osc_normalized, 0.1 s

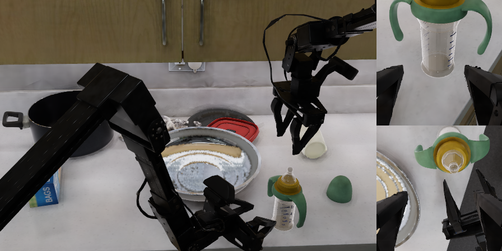R 434 -208 217, 0 -1 -100, -98 -21 0, 65. L 381 -152 62, 56 -80 -22, -82 -58 -1, 61. Camera -293 24 670, 87 -3 -49, -3 -100 0

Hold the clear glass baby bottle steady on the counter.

[0.000, 0.000, 0.000, -0.002, -0.001, -0.187, -1.00, 0.030, -0.053, -0.030, 0.000, 0.000, 0.000, -0.85]
